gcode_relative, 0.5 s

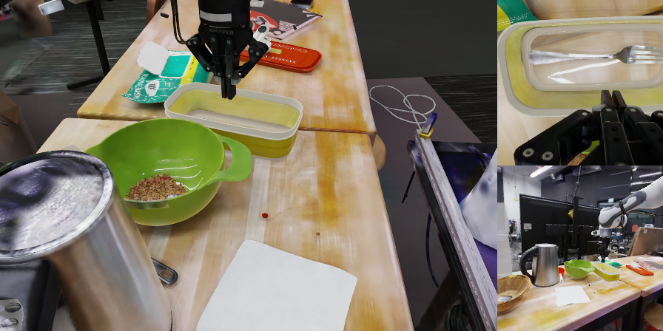R 525 -8 112, -1 0 -100, -95 31 1, 5. Camera 456 563 439, 5 -76 -65, -100 -6 0

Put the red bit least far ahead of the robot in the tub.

G91 G1 X0.0 Y0.4 Z-54.0 A0.0 B0.0 C0.0 S0.0
